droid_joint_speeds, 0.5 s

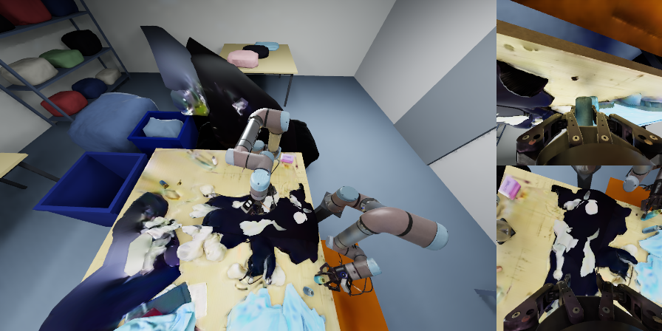R joints 110 -77 70 -83 -90 60, 502 -59 367, 0 0 -100, 63 78 0, 60. L joints 100 -52 130 -215 -130 32, 558 451 61, 67 -53 -52, 62 78 1, 38. Camera 751 66 1152, -46 -34 -82, -59 80 0

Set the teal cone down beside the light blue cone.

[0.00, 0.00, 0.00, 0.00, 0.00, 0.00, 0.32, 0.00, 0.03, 0.00, -0.03, 0.00, 0.00, 1.00]
